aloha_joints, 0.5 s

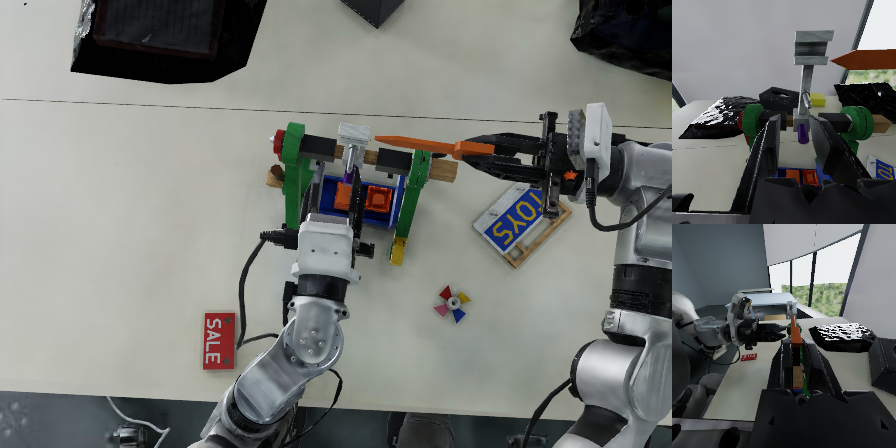R joints -78 -48 35 55 59 9 91, 365 -92 267, 7 100 -1, 100 -7 -2, 9. L joints -31 -3 -23 -42 -11 63 39, 348 34 217, 100 -5 -2, -5 -100 0, 29. Camera 145 19 834, 24 2 -97, 10 -100 0
[-0.540, -0.050, -0.405, -0.740, -0.199, 1.094, 0.673, 0.35, -1.360, -0.835, 0.609, 0.961, 1.033, 0.162, 1.583, 0.11]

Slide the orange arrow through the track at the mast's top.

[-0.552, -0.055, -0.422, -0.753, -0.208, 1.109, 0.675, 0.34, -1.376, -0.835, 0.610, 0.977, 1.041, 0.163, 1.589, 0.00]
